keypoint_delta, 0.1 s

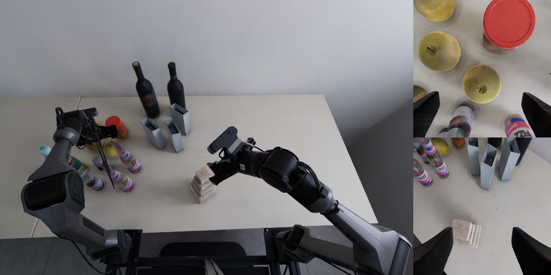R 51 527 225, -44 79 43, 69 0 72, 68. L -416 721 388, -7 97 23, 96 0 28, 99. Camera 861, 2 88 48, 100 -2 0

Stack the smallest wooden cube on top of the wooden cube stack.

R500503511492497493493497504 L500500500505500501496500498
